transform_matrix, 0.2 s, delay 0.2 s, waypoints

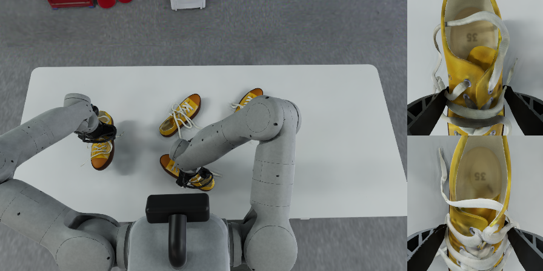R 254 -16 51, -1 0 -100, -87 49 0, 78. L 393 328 88, 1 -1 -100, 0 -100 1, 76. Camera 14 -42 1157, 34 -2 -94, -2 -100 2
right matrix: -0.491 -0.871 -0.005 0.254 -0.871 0.491 -0.004 -0.016 0.006 0.002 -1.000 0.051; gripper: 0.078
left matrix: 1.000 0.004 0.005 0.393 0.005 -1.000 -0.009 0.328 0.005 0.009 -1.000 0.088; gripper: 0.076

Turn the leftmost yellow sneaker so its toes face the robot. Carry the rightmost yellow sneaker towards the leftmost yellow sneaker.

right matrix: -0.494 -0.869 0.003 0.255 -0.869 0.494 -0.004 -0.016 0.002 -0.005 -1.000 0.042; gripper: 0.037
left matrix: 1.000 0.020 0.003 0.398 0.020 -1.000 -0.003 0.333 0.003 0.003 -1.000 0.065; gripper: 0.035
